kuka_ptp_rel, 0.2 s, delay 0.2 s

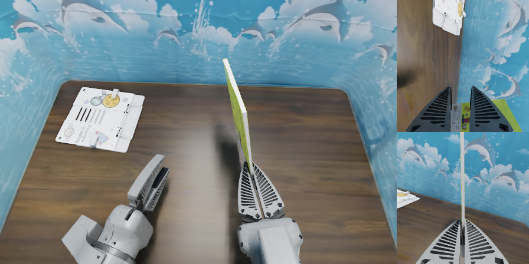R joints -118 -11 -9 -140 -10 -21 -4, 448 -163 144, 95 10 -31, 17 -96 22, 5. L joints 115 -5 14 -127 -86 8 11, 449 35 122, 92 -28 -28, 32 9 94, 44. Camera 334 -60 563, 43 2 -90, 4 -100 -1

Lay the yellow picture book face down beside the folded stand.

R: PTP_REL {A1 5.17, A2 -3.69, A3 -2.23, A4 2.15, A5 -4.54, A6 -2.91, A7 1.52}
R: GRIP(0.0)
L: PTP_REL {A1 -0.57, A2 1.86, A3 1.08, A4 0.01, A5 -0.90, A6 -2.10, A7 0.17}
L: GRIP(44.4)
